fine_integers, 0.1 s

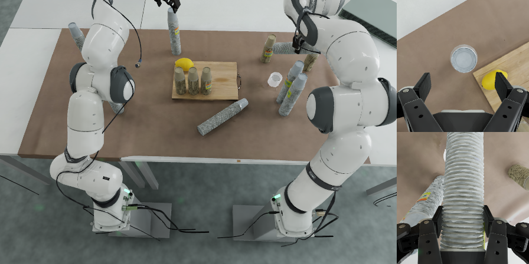R 560 -408 269, -10 -8 -99, 72 -70 -1, 52. L 756 171 298, 23 -13 -97, -49 -87 0, 83. Camera -272 -6 1130, 44 2 -90, 3 -100 -1
56026,-40766,26884,28559,12049,-1911,5201,75606,17126,29828,29511,-7752,3894,8259

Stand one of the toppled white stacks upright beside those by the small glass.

57351,-36527,26430,26884,12057,-5080,5129,75589,17129,29814,29520,-7765,3873,8329
